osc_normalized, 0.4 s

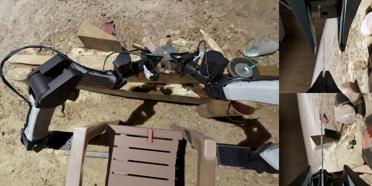R 407 -113 121, 70 66 -28, -21 -19 -96, 37. L 406 -55 118, 45 -89 4, -18 -13 -97, 2. Camera 60 1 564, 34 6 -94, 8 -100 -4

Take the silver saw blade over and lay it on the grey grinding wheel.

[0.003, 0.002, 0.003, 0.013, -0.005, -0.001, 1.00, 0.000, 0.003, 0.007, -0.008, -0.007, -0.004, 1.00]
